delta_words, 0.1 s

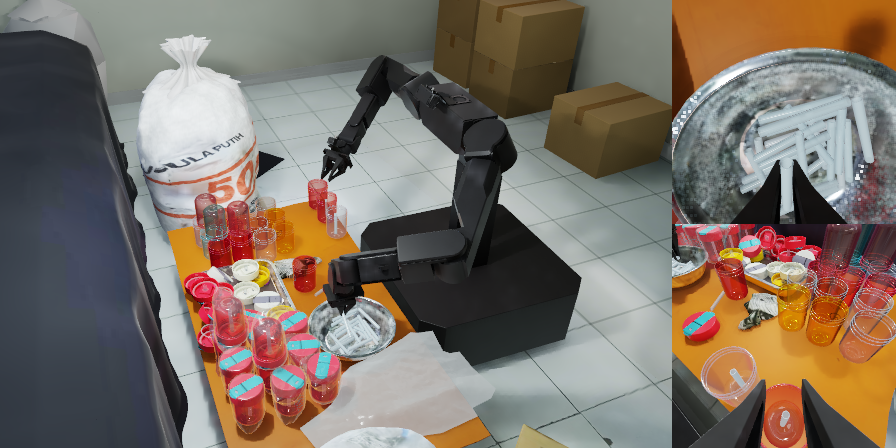R -33 1084 1873, -47 47 -75, -85 -1 53, 27. L 18 1188 1302, -2 99 10, 96 -1 29, 8. Camera 1268, 0 56 83, 100 0 0

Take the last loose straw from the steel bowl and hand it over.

R right 1 tipaway 0 open 1 L left 1 up 13 near 6 tipleft 1 close 2
